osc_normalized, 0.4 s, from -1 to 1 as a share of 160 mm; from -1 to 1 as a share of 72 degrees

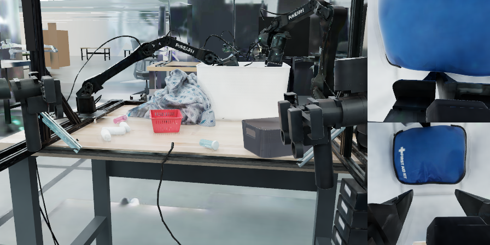R 218 -267 144, 2 19 -98, 100 -3 1, 80. L 218 -80 27, 37 -24 -90, -92 3 -38, 0. Camera -1329 -149 316, 96 15 -22, 16 -99 0

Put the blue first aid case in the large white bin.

[-0.043, 0.108, 0.588, 0.085, -0.003, 0.008, -1.00, -0.004, -0.249, 0.042, -0.150, 0.052, -0.052, 1.00]
